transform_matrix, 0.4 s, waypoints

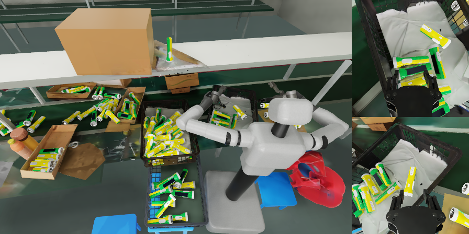R 536 -133 219, 52 53 -67, 56 -80 -21, 50. L 495 186 178, 50 -38 -78, -52 -85 8, 63. Camera -573 515 1195, 67 3 -74, 5 -100 1
right matrix: 0.646 0.558 0.521 0.536 0.263 -0.803 0.534 -0.133 0.716 -0.208 -0.666 0.219; gripper: 0.050
left matrix: 0.696 -0.519 0.496 0.495 -0.366 -0.851 -0.377 0.186 0.618 0.081 -0.782 0.178; gripper: 0.063

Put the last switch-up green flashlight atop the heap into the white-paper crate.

right matrix: 0.646 0.558 0.521 0.536 0.264 -0.803 0.534 -0.133 0.716 -0.208 -0.666 0.219; gripper: 0.051
left matrix: 0.658 -0.554 0.510 0.457 -0.434 -0.832 -0.344 0.334 0.615 0.005 -0.789 0.199; gripper: 0.065
